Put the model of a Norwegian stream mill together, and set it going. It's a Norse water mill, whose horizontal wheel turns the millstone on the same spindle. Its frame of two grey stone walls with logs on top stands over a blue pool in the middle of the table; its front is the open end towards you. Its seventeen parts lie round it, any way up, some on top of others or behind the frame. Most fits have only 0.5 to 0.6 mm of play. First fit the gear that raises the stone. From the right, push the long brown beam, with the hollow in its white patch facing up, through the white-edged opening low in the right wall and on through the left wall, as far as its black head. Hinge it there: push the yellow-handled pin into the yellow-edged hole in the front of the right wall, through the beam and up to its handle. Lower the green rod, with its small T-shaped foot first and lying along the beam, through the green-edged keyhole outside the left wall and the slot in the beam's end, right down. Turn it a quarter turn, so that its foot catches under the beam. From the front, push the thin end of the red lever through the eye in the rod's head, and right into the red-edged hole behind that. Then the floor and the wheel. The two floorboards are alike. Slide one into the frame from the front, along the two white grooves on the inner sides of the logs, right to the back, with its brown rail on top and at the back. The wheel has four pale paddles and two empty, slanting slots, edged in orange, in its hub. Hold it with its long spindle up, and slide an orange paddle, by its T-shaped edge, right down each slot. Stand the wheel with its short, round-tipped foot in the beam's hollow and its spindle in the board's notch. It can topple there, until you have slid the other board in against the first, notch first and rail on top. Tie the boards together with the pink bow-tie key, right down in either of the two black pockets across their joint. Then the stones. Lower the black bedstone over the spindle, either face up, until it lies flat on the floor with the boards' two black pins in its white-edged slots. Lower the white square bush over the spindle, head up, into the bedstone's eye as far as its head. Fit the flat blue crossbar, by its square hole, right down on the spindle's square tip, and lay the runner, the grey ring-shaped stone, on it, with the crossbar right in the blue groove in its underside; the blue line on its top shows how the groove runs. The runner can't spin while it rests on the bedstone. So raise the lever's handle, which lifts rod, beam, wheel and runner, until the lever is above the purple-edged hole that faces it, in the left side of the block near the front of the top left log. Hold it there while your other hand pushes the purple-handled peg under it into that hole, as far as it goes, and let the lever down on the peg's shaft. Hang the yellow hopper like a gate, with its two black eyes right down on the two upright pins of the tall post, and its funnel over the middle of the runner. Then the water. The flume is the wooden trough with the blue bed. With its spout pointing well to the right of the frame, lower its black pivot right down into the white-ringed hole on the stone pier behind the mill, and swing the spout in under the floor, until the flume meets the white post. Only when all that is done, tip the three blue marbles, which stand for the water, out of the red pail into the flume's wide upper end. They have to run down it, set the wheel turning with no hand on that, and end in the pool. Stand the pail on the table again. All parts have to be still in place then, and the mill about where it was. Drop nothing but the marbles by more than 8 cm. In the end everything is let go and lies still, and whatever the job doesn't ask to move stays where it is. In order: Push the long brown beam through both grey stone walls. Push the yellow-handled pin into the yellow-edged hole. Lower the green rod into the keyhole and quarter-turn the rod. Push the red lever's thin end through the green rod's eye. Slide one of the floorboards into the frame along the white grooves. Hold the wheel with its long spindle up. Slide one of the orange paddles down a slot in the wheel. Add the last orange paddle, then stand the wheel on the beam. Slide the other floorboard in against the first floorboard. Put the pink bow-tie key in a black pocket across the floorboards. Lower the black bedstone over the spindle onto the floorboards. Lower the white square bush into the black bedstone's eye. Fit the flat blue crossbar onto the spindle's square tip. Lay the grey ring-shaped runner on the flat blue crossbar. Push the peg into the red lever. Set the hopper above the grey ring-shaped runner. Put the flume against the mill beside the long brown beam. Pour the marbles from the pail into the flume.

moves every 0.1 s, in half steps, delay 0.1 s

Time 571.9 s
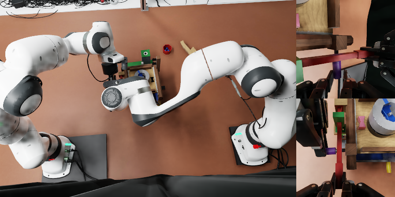C569 R466741333497596528599499515015e583649331 L455745345511570429509428431025e395630309

R496512499507498505490 L482502505
R496512499507500505490 L482502505
R494512501508500506490 L482502505
R493512500508500506490 L482504505
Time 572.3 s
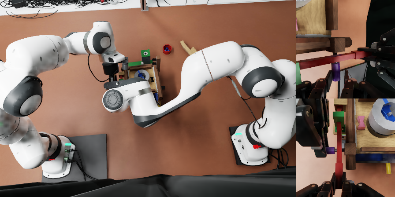C569 R467742333497596529599498516015e584648331 L455744345511570429509428431027e396630309

R493510500507500505490 L483504503
R493506500507500505490 L486504502
R492504501505500503490 L491504499
R492504501504500505490 L495502497
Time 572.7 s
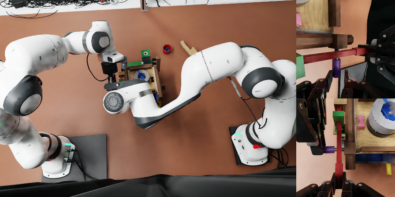C569 R467743333497595531599498516015e583648331 L453745346510570429510429431027e395630309

R492504501504500505490
R492504501
R492504501
R492504501
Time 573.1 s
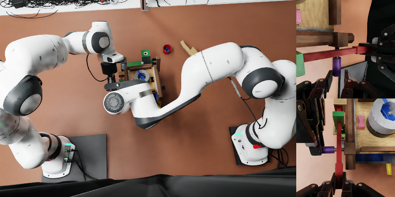C569 R467743333496595532599499515015e584648330 L453745346510570429510429431027e395630309

R492504501
R492504501
R492504501
R492504501
R492504501
R492504501
R492504501
R496502499
R500500500
R500500500502498504514
R500500500503498502511
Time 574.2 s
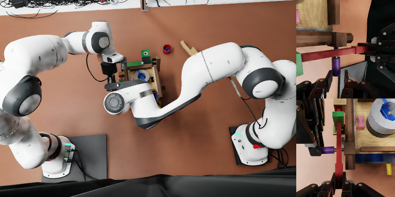C569 R467743333496595532599499515015e584648330 L453745345510570429510429431027e395630309

R498500499502500504511
R495500487
R491500471
R490500466498496503500
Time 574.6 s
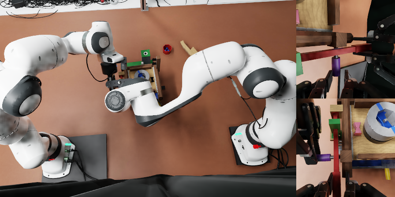C569 R468743337497594534599498514026e584647330 L453745345510570429510429431027e395630309

R491500467498496503500
R491500474
R493500485
R496500495
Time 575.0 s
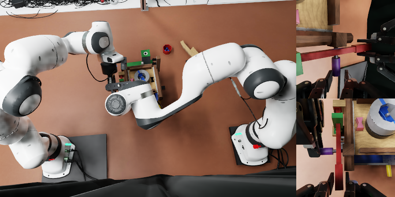C569 R467743334495594533599500515026e584647330 L453745345510570429510429431027e395630309

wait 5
R499482494 L498488513
R501464488 L496474527
R504442481498498499500 L493458544
R507426476501496496500 L488444558
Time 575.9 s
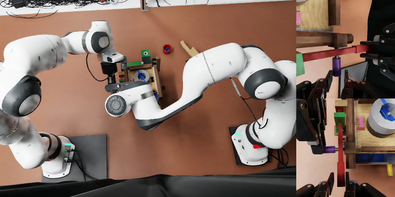C569 R466741332494594534599501516026e585646329 L453744347510571430510430430027e394630308

R529422479503482485505 L468432566503488502500
R549426483506468475505 L449428569509476504500
R563442493506464470500 L429432562511468505500
R572458502505462469500 L419438553512464504500
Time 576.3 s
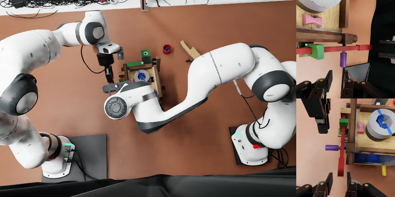C569 R468731329494593536597497525031e588642326 L450737356515575435516433427027e391629308

R571476506505466472500 L425452537512468501500
R578486511504468471500 L424466532513466499500
R582490512505466469500 L423476533513466499500
R578490511504470471500 L429482531512468501500
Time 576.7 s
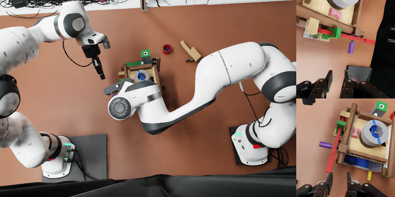C569 R476727330497592538590485541031e593638324 L438729365525579444530439427027e381625302

R580490512504468471500 L427484537512468501500
R580490512505468469500 L427484544513466499500
R574490513504470471500 L434486542511468498500
R576492514502470470500 L434490549511466498500
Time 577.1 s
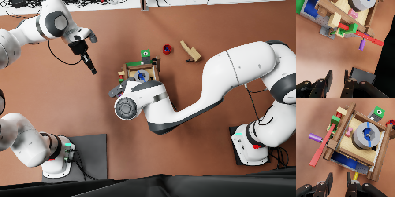C569 R484727333502591541580474554031e597635323 L428727371533583454542444429027e373624297

R577494515500468468500 L434492556511464498500
R573494515502470470500 L441494556510468497500
R574494516502468470500 L451496566510466497500
R574494516500468468500 L460500577509464494500
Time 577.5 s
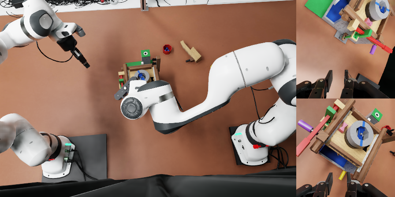C569 R493728336507590543567464564031e602632321 L418726380541585466554447434027e368623293

R567492513499470470500 L474500572507468493500
R572494516499468467500 L475502563506466492500
R578496518498462464500 L471506555506466492500
R585500521498460462500 L478508538505474493500
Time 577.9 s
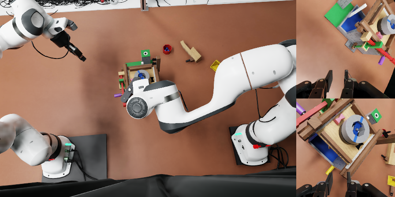C569 R502730339513588545551455573031e606629318 L413726389547585478563450441027e367623293

R589500523497458459500 L487504522502484494500
R588500525496456460500 L498500510499492494500
R585502526494456459500 L503496507499494494500
R580504525493456461500 L503494507501496496500
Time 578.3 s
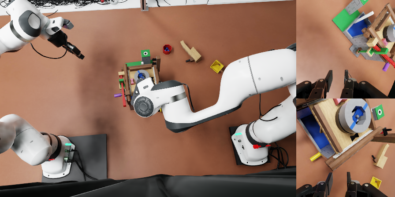C569 R514732344521586547526449582031e610627313 L410727392550585483567450445027e366623293

R576506524490456461500 L503496507
R569506524491458464500 L501496506
R558504522490464469500 L499498504
R547500516491468474500
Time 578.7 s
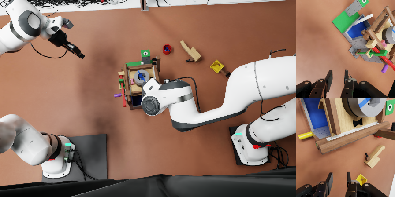C569 R526735349528582550498449586031e614625307 L411727393551584484567449446027e366623293

R529496508492478484500
R521494505492482487500
R515494503494484488500
R512494504493484490500
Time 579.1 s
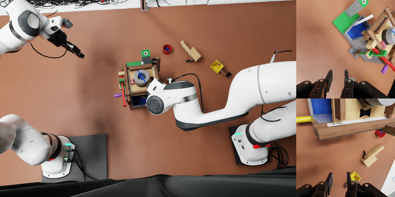C569 R532736351532580551484452586031e615624303 L411726393552584484567449447027e366623293

R510496502493484490500
R509496501491486491500
R509494501491486491500
R507494500491488491500
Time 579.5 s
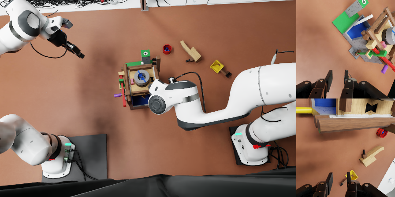C569 R536737353534579551477454586031e616624302 L411726393552584484567449446027e366623293

R503494500493490493500
R498492496493492495500
R493492495494494498500
R492490494496494499500
